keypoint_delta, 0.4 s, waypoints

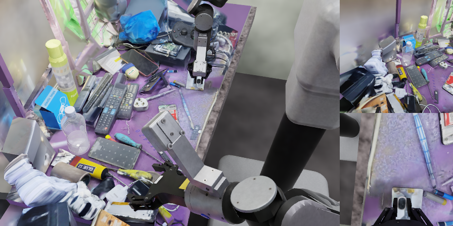R 105 780 882, -1 100 -5, -99 0 16, 17. L -49 528 302, -64 59 49, 60 -1 80, 70. Camera 818, 0 74 68, 100 1 0

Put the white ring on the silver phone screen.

R500515501485500502514500498
